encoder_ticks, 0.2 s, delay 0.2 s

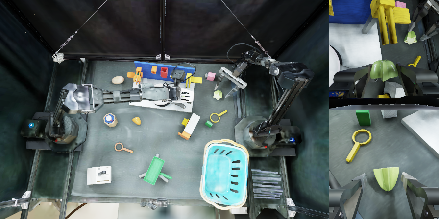R joints -82 20 29 34 77 29, 228 -312 39, -55 45 -71, 63 77 0, 58. L joints 13 33 -15 16 39 -77, 166 -124 102, 29 -50 -82, -24 -86 44, 44. Camera -192 -20 1043, 30 0 -95, 3 -100 1
1115,2280,2380,2431,2921,2381,58,2200,2427,1876,2228,2489,1173,44

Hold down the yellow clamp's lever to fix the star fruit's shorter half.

1144,2174,2336,2556,2936,2240,59,2204,2428,1876,2226,2487,1176,0
